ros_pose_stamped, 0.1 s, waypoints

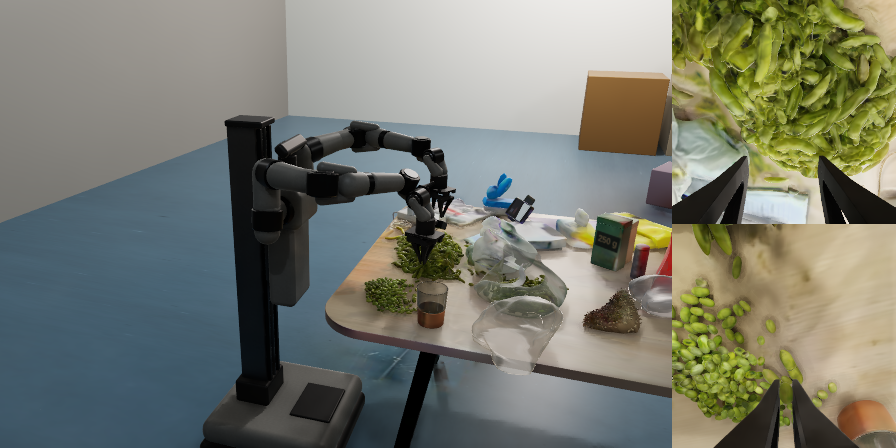R 492 -74 110, -1 0 -100, 95 -31 -1, 7. L 489 195 172, 0 -1 -100, -85 52 0, 44. Base. Camera 742 -1731 830, -28 90 -34, 95 30 0
right_pose: {position: {x: 0.4922, y: -0.0738, z: 0.1097}, orientation: {x: -0.810, y: -0.586, z: 0.004, w: 0.002}}
right_gripper: {position: 0.0075}
left_pose: {position: {x: 0.4887, y: 0.1953, z: 0.1721}, orientation: {x: 0.490, y: -0.872, z: 0.002, w: 0.002}}
left_gripper: {position: 0.0441}
base: {forward: 0.0000, left: 0.0000, turn_left: 0.000}

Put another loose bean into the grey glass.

right_pose: {position: {x: 0.4981, y: -0.0868, z: 0.1247}, orientation: {x: -0.820, y: -0.573, z: -0.004, w: -0.004}}
right_gripper: {position: 0.0064}
left_pose: {position: {x: 0.4891, y: 0.1962, z: 0.1720}, orientation: {x: 0.494, y: -0.870, z: 0.002, w: -0.004}}
left_gripper: {position: 0.0447}
base: {forward: 0.0000, left: 0.0000, turn_left: -0.001}
